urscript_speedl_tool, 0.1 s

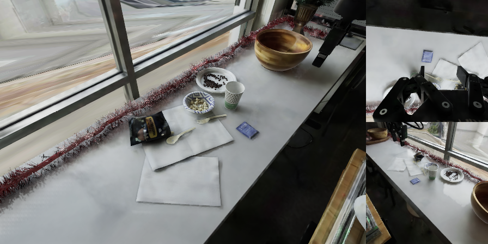R 383 297 493, -11 99 -6, -64 -12 -76, 65. Camera 669, 0 75 66, 100 0 0

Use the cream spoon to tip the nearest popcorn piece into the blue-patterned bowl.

speedl(in_tool([-0.098, 0.039, 0.104, -0.04, 0.00, -0.43]), a=5)
rq_move(146)
